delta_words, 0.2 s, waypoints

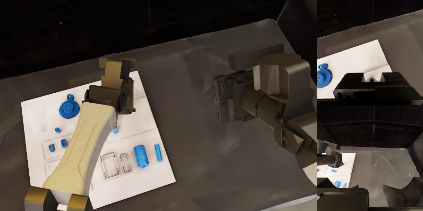R 167 543 271, -25 66 71, 95 0 33, 74. L -106 728 340, 0 85 52, 100 1 -1, 10. Camera 766, 0 90 43, 100 0 0

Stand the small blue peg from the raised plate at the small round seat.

R right 0 tipaway 0 L left 12 up 50 near 16 tipaway 1 ccw 1 close 10
